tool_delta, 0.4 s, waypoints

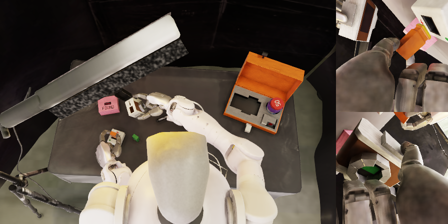R -143 1140 430, -80 52 -29, 35 2 -94, 78, tips -49 -60 200, -48 -154 197, -18 -80 97, 2 -80 89, 20 -86 80. L -257 1180 324, 26 50 82, -96 1 30, 25, tips -39 85 196, -37 121 197, -16 78 99, 5 79 94, 23 83 83. Camera 1272, -1 94 34, 100 1 0

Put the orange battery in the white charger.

R500500500500500500488t500501500i500500500 L507500505500500500488m500500500r500500500
